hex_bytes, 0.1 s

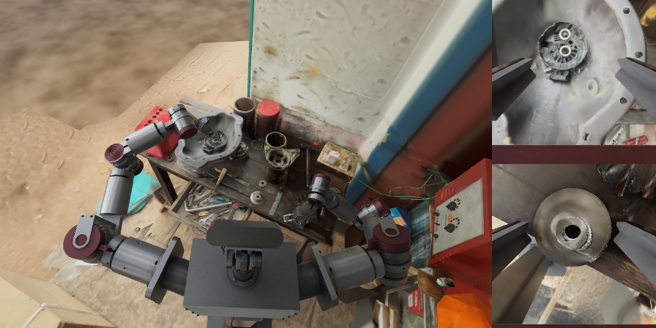R 282 1204 469, 0 99 13, 100 -1 2, 82. L -150 956 809, 22 87 43, 89 0 -46, 82. Camera 1208, 2 83 56, 100 -2 0

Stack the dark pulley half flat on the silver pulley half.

7F7805815800800800009800800800800800800013
